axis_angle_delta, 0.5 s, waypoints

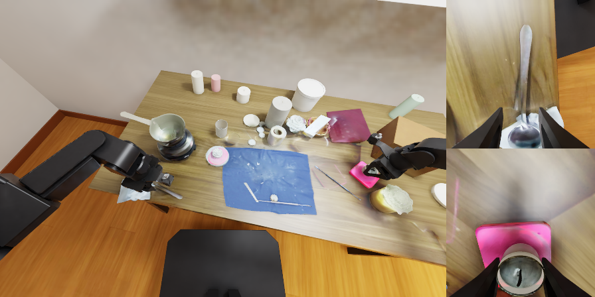R 458 -510 36, 12 8 -99, 53 -85 -1, 42. L 393 232 47, -5 -17 -98, -95 32 0, 35. Base. Camera 216 27 579, 51 -2 -86, 1 -100 2

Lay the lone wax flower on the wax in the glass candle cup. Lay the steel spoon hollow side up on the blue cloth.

right position: -0.1 0.1 -0.1; rotation: 0.02 0.87 0.49 0.2; gripper: 6.4
left position: 0.0 0.0 0.0; gripper: 3.6
base: 0.0 0.0 0.0
